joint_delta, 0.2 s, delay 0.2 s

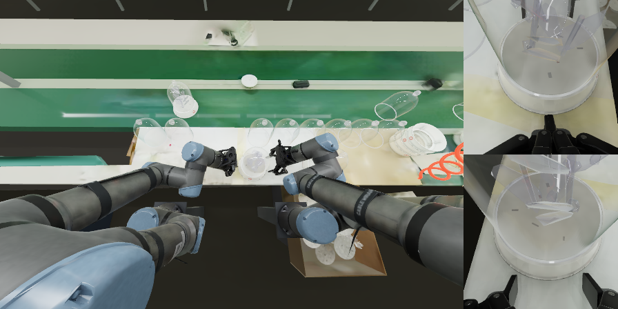R joints -70 -90 -156 -15 121 -73, 272 -202 18, -5 53 -85, 100 9 0, 76. L joints -101 -91 -153 -17 59 71, 260 -23 27, 4 -53 -85, -100 -9 0, 0. Camera 71 -1 755, 33 0 -94, 0 -100 1

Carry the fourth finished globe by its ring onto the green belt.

R512489497521498514499 L492489500516501491499
